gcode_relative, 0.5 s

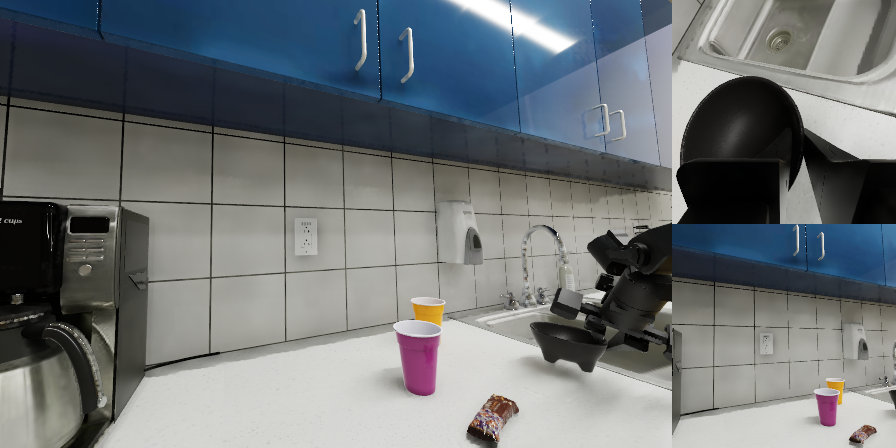R 351 -269 74, 52 -39 -76, -83 -43 -35, 7. Camera 51 407 286, 93 -35 8, -35 -94 -2

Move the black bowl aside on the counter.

G91 G1 X76.6 Y103.2 Z-0.4 A-0.2 B0.0 C16.0 S1.6
